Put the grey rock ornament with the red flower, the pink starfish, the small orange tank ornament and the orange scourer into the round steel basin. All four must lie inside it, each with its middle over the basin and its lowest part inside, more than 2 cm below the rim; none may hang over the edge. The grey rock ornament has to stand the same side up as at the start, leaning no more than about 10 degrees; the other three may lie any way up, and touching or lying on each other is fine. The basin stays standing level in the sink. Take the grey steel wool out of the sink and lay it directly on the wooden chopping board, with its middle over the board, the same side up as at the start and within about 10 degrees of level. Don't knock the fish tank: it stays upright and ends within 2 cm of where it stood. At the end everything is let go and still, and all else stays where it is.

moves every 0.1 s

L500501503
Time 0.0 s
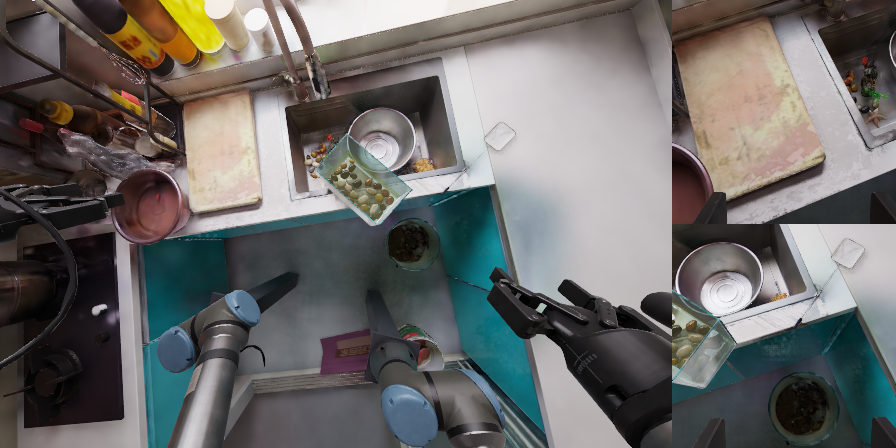C582 R562582238509588546598499483087 L385580274509588546598501478087

L499505513499502500500
L499511527498503500500
L501518542496505500500
L506526555495507500500
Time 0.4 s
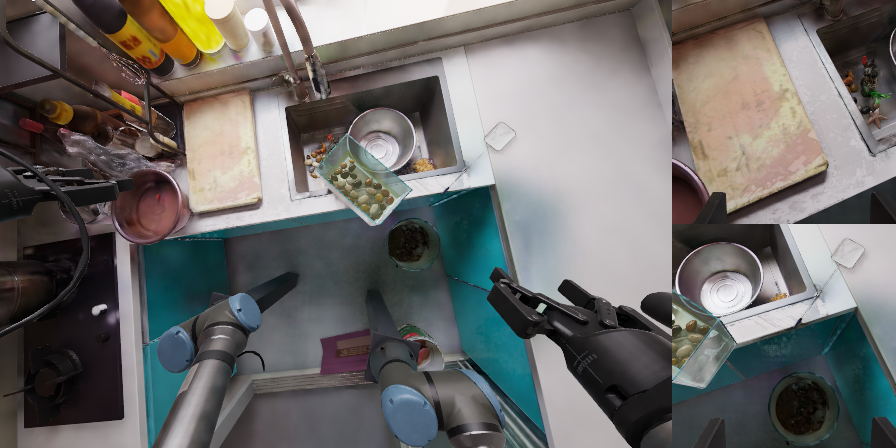C582 R562582238509588546598499483087 L386585284511590542597500474087

L514536566495508500500
L524549574494509501500
L536561578494509502500
L548573578494511502500
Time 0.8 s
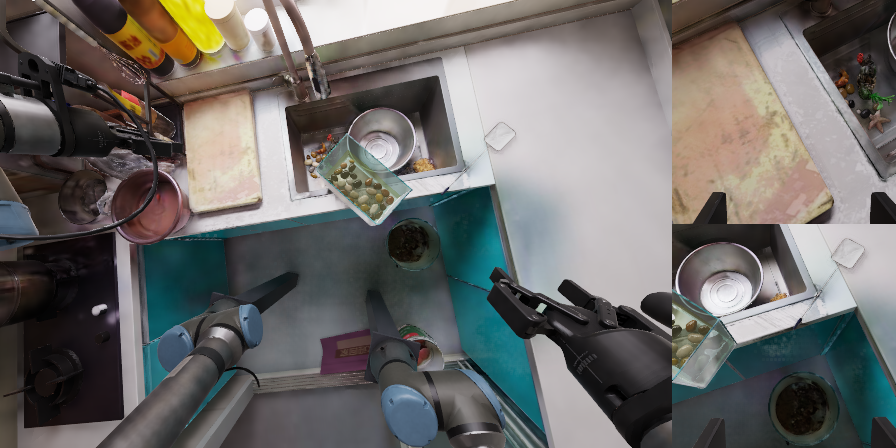C582 R562582238509588546598499483087 L396604311514593534593499463087

L561584572494511502500
L571593563494511503500
L579599552494510504500
L581600539495509504500
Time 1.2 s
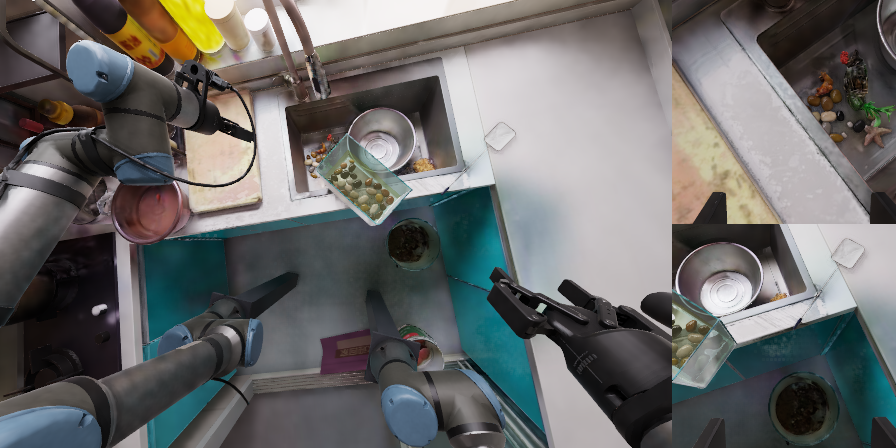C582 R562582238509588546598499483087 L423638332514596525587499451087

L579596526496509504500
L572588514497508504500
L561576506498507503500
L546558501499505502500
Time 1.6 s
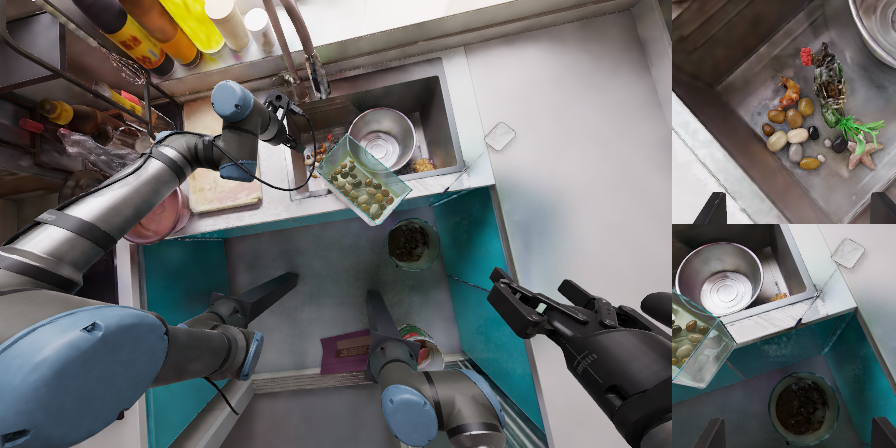C582 R562582238509588546598499483087 L448669336512597520582501443087

L529536499499503501500
L513515500
L503503501
hold
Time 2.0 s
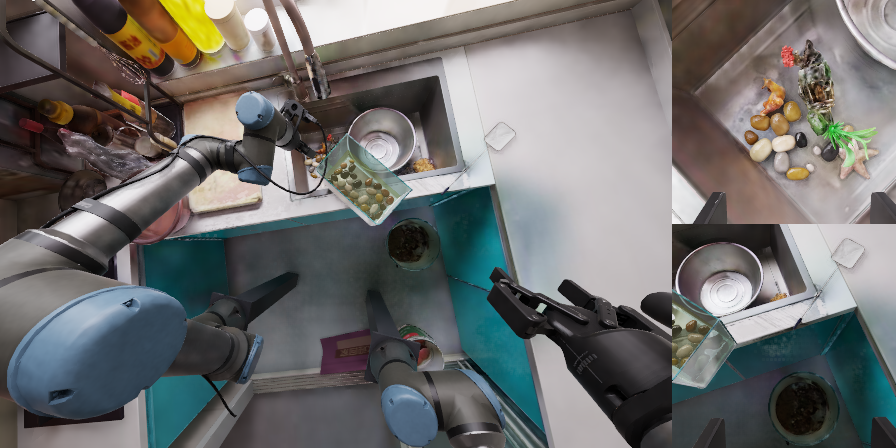C582 R562582238509588546598499483087 L453675335512597519581502442087

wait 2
L506510506501499499500
L520536517503495497500
L538567528504491494500
L549589529505489492500
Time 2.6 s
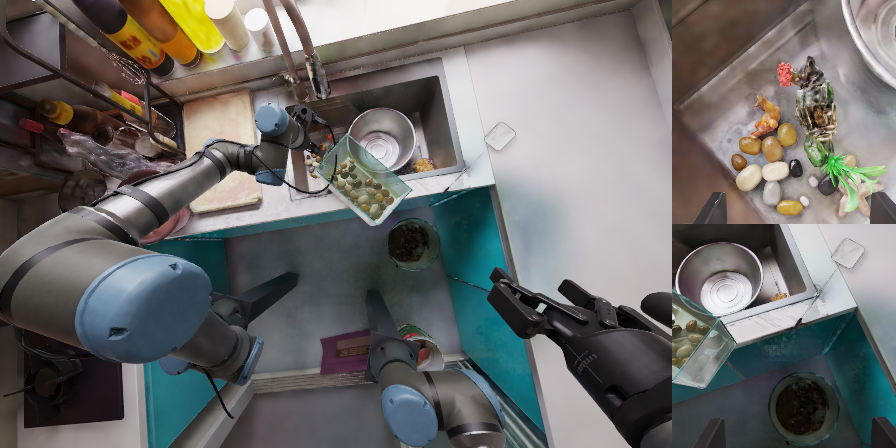C582 R562582238509588546598499483087 L461691342515596523585500448087

L547588522504490491500
L533565511503493493500
L516531504501497497500
L505508501
